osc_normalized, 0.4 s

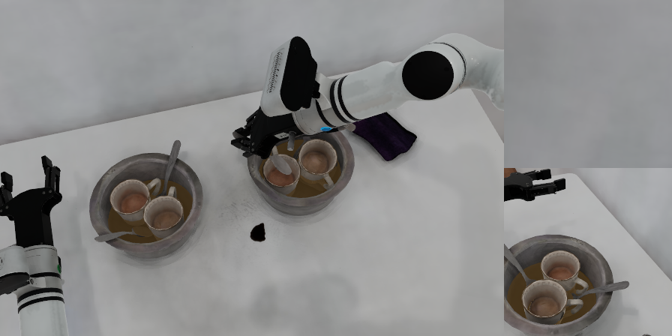R 487 -25 186, 35 59 -73, 90 -42 10, 13. L 533 314 157, 100 5 -2, 5 -98 19, 62. Camera 118 62 801, 45 -13 -88, -27 -96 0

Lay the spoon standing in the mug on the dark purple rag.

[0.001, 0.003, 0.105, -0.001, -0.001, 0.001, 1.00, 0.000, 0.000, 0.000, 0.000, 0.000, 0.000, -1.00]
